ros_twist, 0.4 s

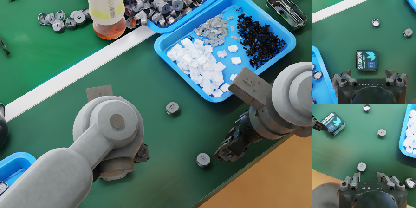R 335 -149 58, 32 14 -94, 37 -93 -1, 44. L 425 48 69, 28 -13 -95, -39 -92 1, 88. Camera 36 217 954, 43 -30 -85, -57 -82 0

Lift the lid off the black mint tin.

right_twist: {linear: {x: 0.005, y: 0.026, z: -0.017}, angular: {x: -0.02, y: 0.04, z: 0.00}}
right_gripper: {position: 0.043}
left_twist: {linear: {x: -0.002, y: -0.001, z: 0.000}, angular: {x: 0.00, y: 0.00, z: 0.00}}
left_gripper: {position: 0.087}
